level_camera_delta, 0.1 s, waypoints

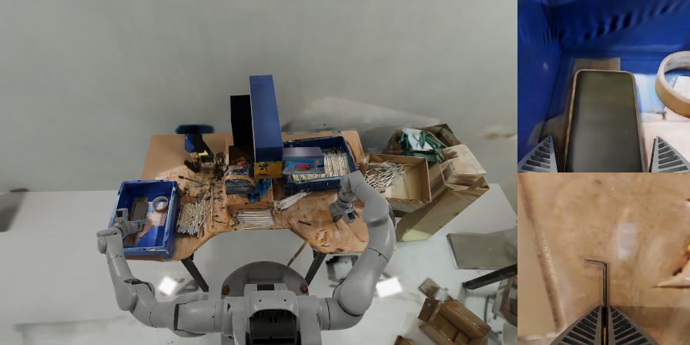R 400 1432 669, 0 100 0, -95 0 -31, 3. L -657 1421 673, -3 76 64, 100 0 5, 97. Camera 1445, 0 83 56, 100 0 0

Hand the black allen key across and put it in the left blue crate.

R501490500499500499497 L500471500500500500501
